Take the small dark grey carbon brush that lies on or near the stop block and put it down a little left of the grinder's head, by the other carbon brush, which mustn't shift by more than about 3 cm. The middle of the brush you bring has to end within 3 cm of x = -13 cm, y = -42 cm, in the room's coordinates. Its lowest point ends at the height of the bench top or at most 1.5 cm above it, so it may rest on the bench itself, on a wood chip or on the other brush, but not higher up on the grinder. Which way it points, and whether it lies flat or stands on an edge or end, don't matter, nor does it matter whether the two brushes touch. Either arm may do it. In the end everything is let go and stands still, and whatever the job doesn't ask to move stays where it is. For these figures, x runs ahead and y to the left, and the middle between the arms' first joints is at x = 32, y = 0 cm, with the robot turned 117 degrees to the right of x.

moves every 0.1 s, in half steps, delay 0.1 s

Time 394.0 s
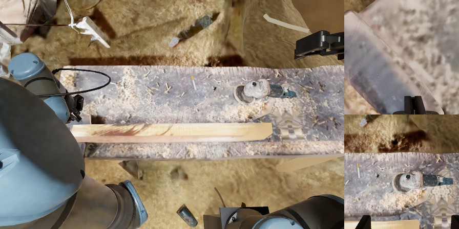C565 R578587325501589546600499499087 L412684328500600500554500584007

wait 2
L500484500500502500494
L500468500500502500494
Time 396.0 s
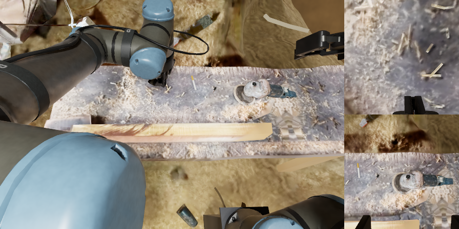C565 R578587325501589546600499499087 L497665357500600500554500584007

L653530552
L653532552
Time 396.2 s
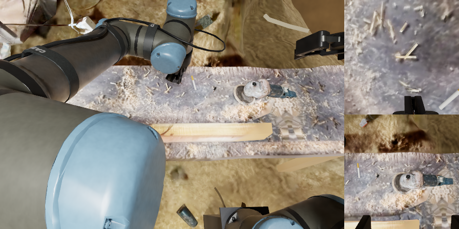C565 R578587325501589546600499499087 L511667362500600500554500584007

L643542547
L633546544
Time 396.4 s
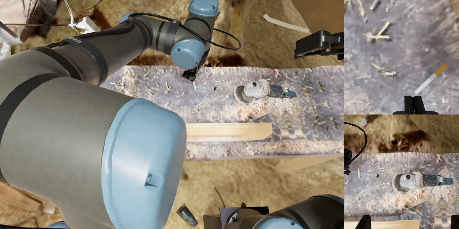C565 R578587325501589546600499499087 L525670367500600500554500584007

L604554535
L582556527
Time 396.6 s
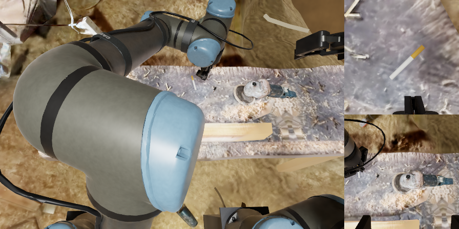C565 R578587325501589546600499499087 L537674371500600500554500584007

L547548515
L529538510
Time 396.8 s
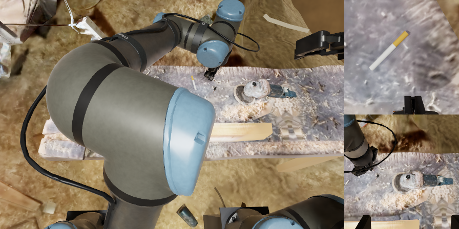C565 R578587325501589546600499499087 L544679373500600500554500584007

L510520503
L506510500
